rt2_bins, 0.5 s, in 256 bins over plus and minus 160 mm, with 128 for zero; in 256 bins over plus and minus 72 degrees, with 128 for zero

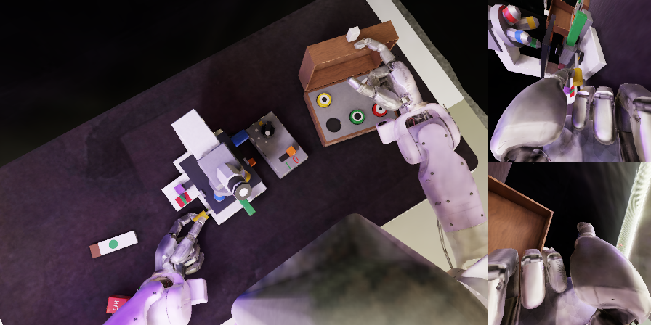R 428 -353 193, 75 66 -2, -64 73 24, 78, tips -66 -49 200, -64 -138 200, -28 -76 100, -9 -79 93, 9 -87 83. L 346 96 53, 23 -96 -19, 33 25 -91, 20, tips -47 82 195, -47 111 195, -23 75 103, -3 77 97, 16 85 87. Camera 247 38 952, 17 -11 -98, -54 -84 0

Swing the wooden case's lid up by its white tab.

0 128 128 128 128 128 128 38 128 128 128 128 128 128 128 128 128 128 128 128 128 128 128 128 128 128 128 128 128 239 128 128 128 128 128 128 128 128 128 128 128 128 128 128 128
